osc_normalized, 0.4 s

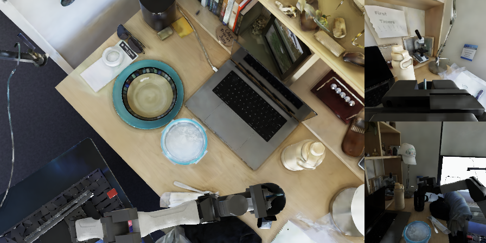R 582 -291 176, 87 -44 -23, -45 -89 1, 5. Camera 366 -99 1454, 10 13 -99, 80 -60 0

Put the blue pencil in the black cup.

[0.002, 0.001, -0.002, 0.004, -0.004, -0.001, 0.46]
